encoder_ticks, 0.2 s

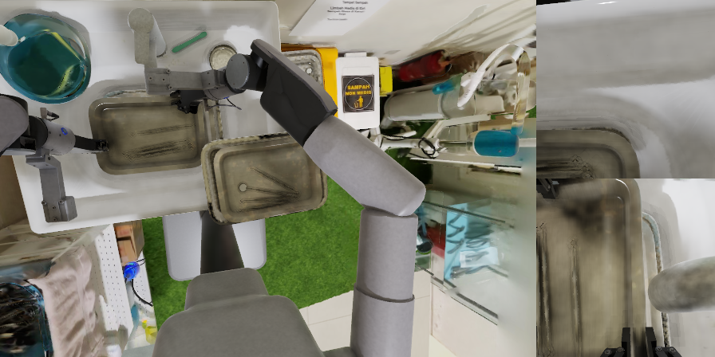R joints 81 9 -119 -51 67 12 46, 482 84 0, -8 59 -80, 100 1 -9, 13. L joints -95 51 126 -84 23 -56 -43, 368 271 2, -18 -12 -98, -2 99 -12, 16. Camera 397 20 738, -17 -21 -96, -4 -97 22
2975,2151,695,1465,2814,2180,2572,13,965,2633,3479,1087,2305,1409,1560,16

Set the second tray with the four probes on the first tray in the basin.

2955,2138,685,1517,2801,2150,2601,0,982,2607,3477,1104,2293,1431,1563,0
